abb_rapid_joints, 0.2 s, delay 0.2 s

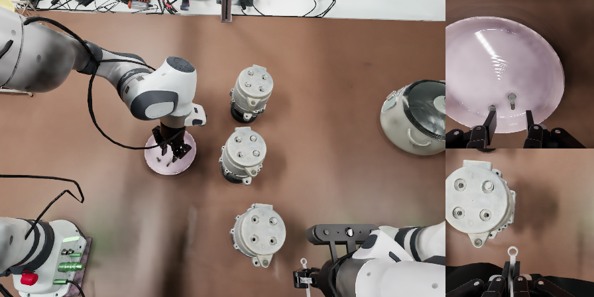R joints 72 -44 28 -160 21 125 80, -53 -173 250, 1 13 -99, 2 -99 -13, 7. L joints -9 24 -39 -128 12 124 -24, 283 191 52, -32 21 -92, -54 -84 0, 41. Camera -2 20 838, 37 -1 -93, 2 -100 2
T_ROB_R: MoveAbsJ [72.1,-44.1,27.6,-160.2,20.8,125.3,80.2], vmax, fine, tool0;
T_ROB_R: g_MoveTo 7.5;
T_ROB_L: MoveAbsJ [-9.0,23.6,-39.5,-128.0,11.5,123.8,-23.9], vmax, fine, tool0;
T_ROB_L: g_MoveTo 41.3;

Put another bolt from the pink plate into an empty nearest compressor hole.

T_ROB_R: g_MoveTo 0.0;
T_ROB_L: MoveAbsJ [-9.6,24.9,-38.7,-127.7,12.4,124.6,-24.4], vmax, fine, tool0;
T_ROB_L: g_MoveTo 27.4;
